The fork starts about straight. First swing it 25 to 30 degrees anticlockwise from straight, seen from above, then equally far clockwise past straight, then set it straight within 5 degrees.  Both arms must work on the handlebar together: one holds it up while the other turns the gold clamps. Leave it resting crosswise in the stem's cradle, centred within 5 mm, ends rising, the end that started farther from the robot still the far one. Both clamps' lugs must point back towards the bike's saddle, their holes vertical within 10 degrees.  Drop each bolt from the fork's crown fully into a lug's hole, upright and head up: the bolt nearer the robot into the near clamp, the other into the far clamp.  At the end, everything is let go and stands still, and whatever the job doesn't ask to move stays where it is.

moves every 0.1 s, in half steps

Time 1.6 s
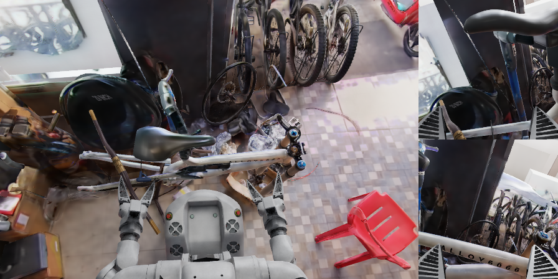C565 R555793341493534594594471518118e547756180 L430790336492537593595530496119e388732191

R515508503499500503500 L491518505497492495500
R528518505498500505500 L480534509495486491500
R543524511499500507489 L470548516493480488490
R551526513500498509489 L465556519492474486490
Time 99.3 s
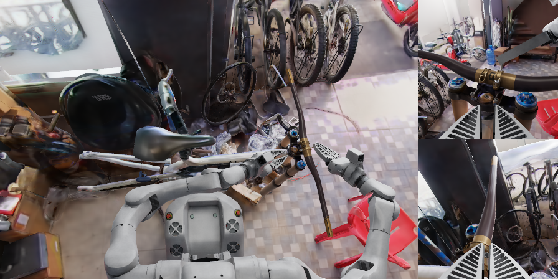C565 R620802383455539580588535532007e617766247 L587806371578541547547510412017e437759311

R501504502
R501506502
R500506500
hold
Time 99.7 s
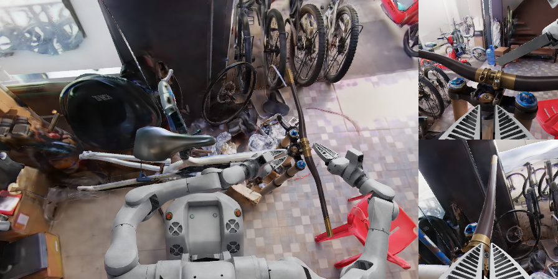C565 R620803383455539580588535532007e617766247 L587806371578541547547510412017e437759311

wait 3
R501502497
R502504495
R500506496
R500506496
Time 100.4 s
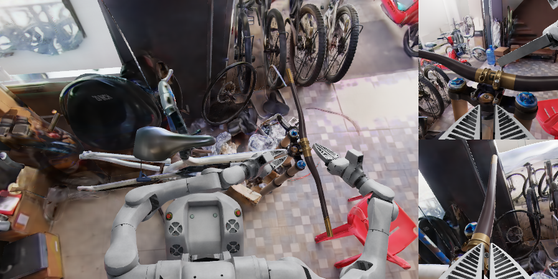C565 R620804383455539580588535532007e617767247 L588806371578541547547510412017e437759311

R501508497
R501510497
R501508497
hold
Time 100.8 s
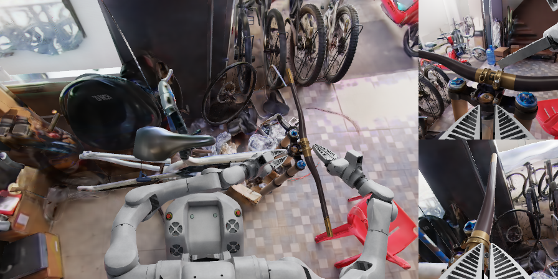C565 R620805383455539580588535532007e617767246 L588806371578541547547510412017e437759311

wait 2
R500504500
R500504500
R498504501
R498504501
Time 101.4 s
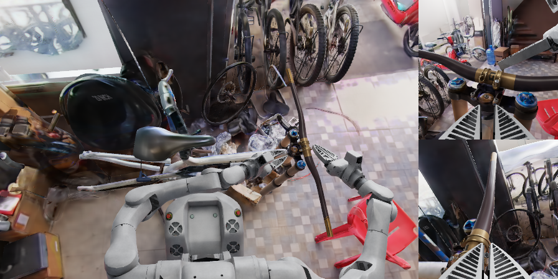C565 R620806382455539580588535532007e616767246 L588806371578541547547510412017e437759311

hold
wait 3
R503494501
R506486499
R506474499501502493494
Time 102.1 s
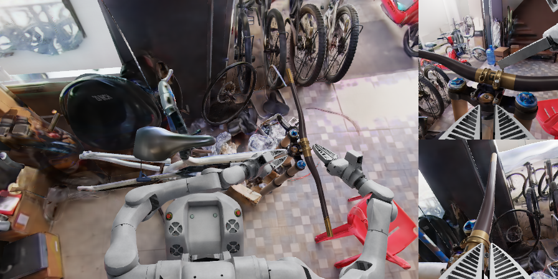C565 R620805383455539580588535532007e617767246 L588806371578541547547510412017e437759311

R503466496500502488494
R488470491500502479494
R480472488502502474494
R471488484501502477494
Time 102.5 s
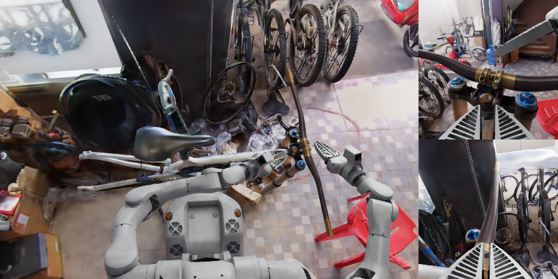C565 R619797383462543582592521532007e618765241 L588806371578541547547510412017e437759311

R473502485499502482494
R478504489499500487494
R484502493501500490494
R492500493501502493494
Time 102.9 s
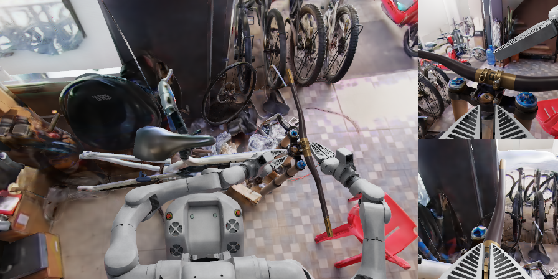C565 R613797381467545583594511531007e616766235 L588806371578541547547510412017e437759311

R494502494
R495506496
R494510497498500496494
R491512496
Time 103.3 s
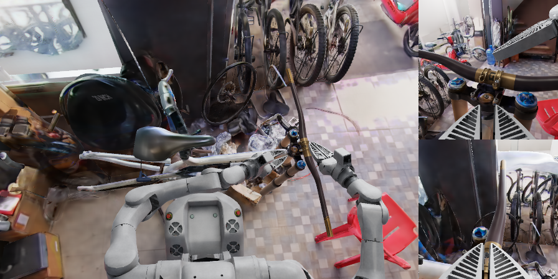C565 R612797381468546583595509531007e616766234 L588806371578541547547510412017e437759311

R493512495
R497510495
R500508496
R500508496
R500508496
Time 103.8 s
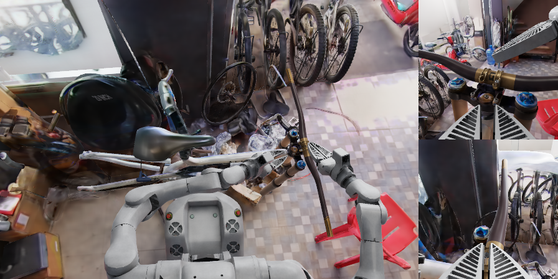C565 R611797381468546583595509531007e616766234 L588806371578541547547510412017e437759311

R500508496
R499506498
hold
hold
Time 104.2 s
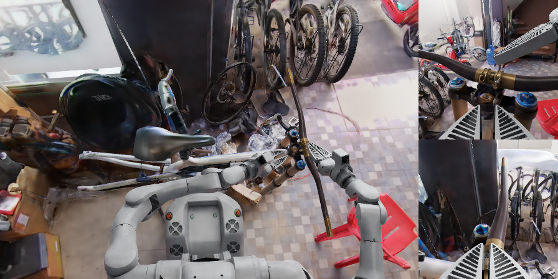C565 R611799381469547583595509531007e616766234 L588806371578541547547510412017e437759311

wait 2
R500502500
R500506500
R500506500
R503504501
hold
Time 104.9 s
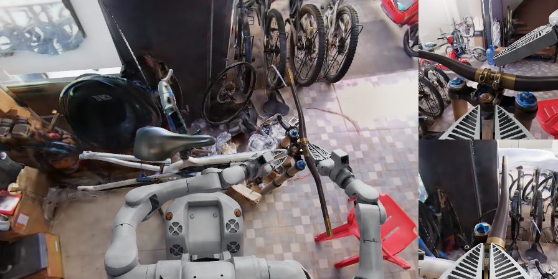C565 R611799381469547583595509531007e616766234 L588806371578541547547510412017e437759311

hold
R504502500
R504502500
R507500501
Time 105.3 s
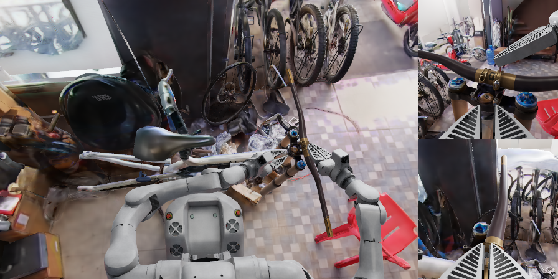C565 R612800381469547583595509531007e616766234 L588806371578541547547510412017e437759311

R509500500
R507500501
R505500502
hold
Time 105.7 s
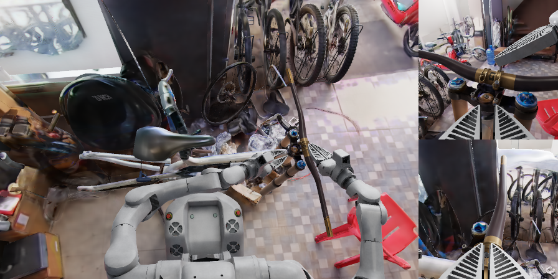C565 R613800381469547583595509531007e616766234 L588806371578541547547510412017e437759311

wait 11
R497502499
hold
R497502499
hold
hold
hold
hold
hold
R503502501
R504502500
R507504501
R507504501
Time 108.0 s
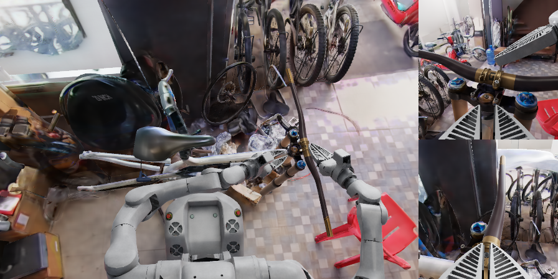C565 R613800381468546583595509531007e616766234 L588806371578541547547510412017e437759311

R507504501
R506504499
R504504498
hold
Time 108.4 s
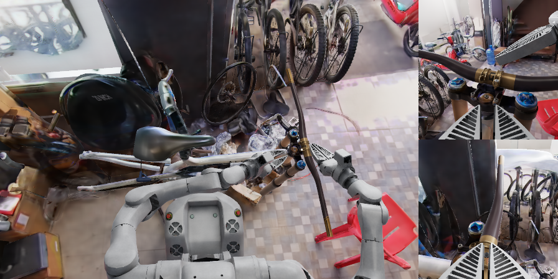C565 R614800381469547583595509531007e616766234 L588806371578541547547510412017e437759311

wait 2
R499498498
R502492499
R498484501
R495478503
R479476516
R472480527
